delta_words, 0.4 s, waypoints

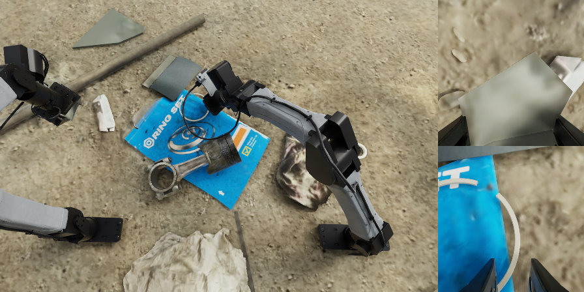R -40 693 382, -47 80 38, 67 4 74, 27. L -476 625 310, -11 97 20, 54 -11 83, 61. Camera 725, -1 96 29, 100 1 0

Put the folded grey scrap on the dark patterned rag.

R right 60 up 130 tipnear 14 cw 8 tipleft 31 open 17 L right 130 up 20 away 20 tipaway 10 cw 35 tipleft 4 close 4
